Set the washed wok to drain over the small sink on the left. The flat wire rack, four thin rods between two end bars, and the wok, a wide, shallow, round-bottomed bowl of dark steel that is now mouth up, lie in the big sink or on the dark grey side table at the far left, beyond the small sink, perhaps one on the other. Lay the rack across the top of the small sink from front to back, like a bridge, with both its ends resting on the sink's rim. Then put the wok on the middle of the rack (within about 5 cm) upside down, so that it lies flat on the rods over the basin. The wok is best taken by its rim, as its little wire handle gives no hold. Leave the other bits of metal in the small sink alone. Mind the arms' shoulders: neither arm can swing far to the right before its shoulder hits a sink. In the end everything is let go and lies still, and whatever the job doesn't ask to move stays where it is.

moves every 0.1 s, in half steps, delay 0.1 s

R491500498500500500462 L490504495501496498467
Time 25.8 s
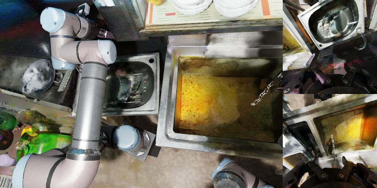C566 R596676315518588543408500539087 L425673393522587544410501543088

R480500497501500502462 L480506487501492496467
R471498494501500502462 L471510481502488493467
R464500492 L467512479502486493490
R460500493499498502476 L463512475502484491481
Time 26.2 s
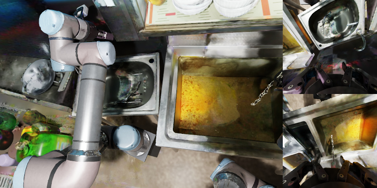C566 R594676315518588543408500539074 L423673392522587545409502541074

R460500491499498502491 L462512476502484491495
R458500492 L462512476502484491500
R467498493 L469510480502488493500
R467498495499500502500 L469510480502486493500
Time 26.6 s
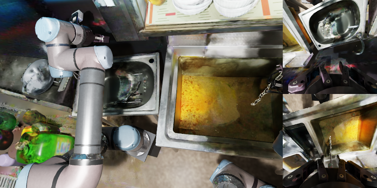C566 R589676314517589543408499539050 L418675389522586547406505535055

R467498495 L467512481502486493500
R463498494499500504500 L465512479502484493500
R460498493 L462514478502484491500
R458498494 L462514476502484491500
